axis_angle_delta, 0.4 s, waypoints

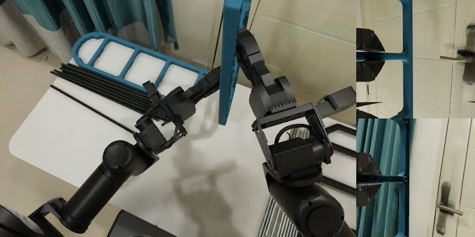R 518 62 474, 74 67 2, 11 -9 -99, 16. L 530 66 330, 85 -50 15, -11 10 99, 16. Camera 150 28 888, 35 16 -92, 42 -91 0

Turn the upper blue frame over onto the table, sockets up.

right position: -1.3 3.5 -1.9; rotation: -0.99 -0.12 0.03 22.8; gripper: 0.1
left position: -0.7 -2.1 -0.8; rotation: -0.99 -0.11 0.04 22.5; gripper: 0.0
